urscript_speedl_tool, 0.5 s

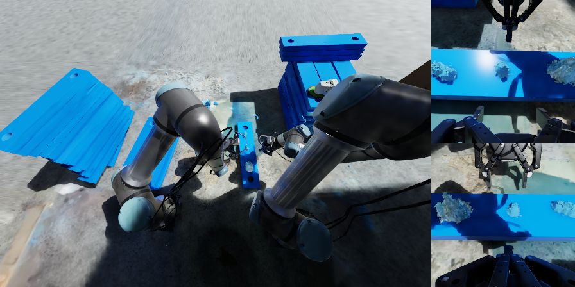R 277 893 345, -50 87 0, 0 0 100, 0. L 106 909 345, 50 87 0, 0 0 -100, 88. Camera 940, -5 91 41, 100 5 0

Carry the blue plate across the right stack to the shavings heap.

speedl(in_tool([0.001, -0.001, 0.027, 0.00, 0.00, 0.00]), a=5) # right
rq_move(255) # right
speedl(in_tool([-0.001, 0.000, 0.028, 0.00, 0.00, 0.00]), a=5) # left
rq_move(0) # left
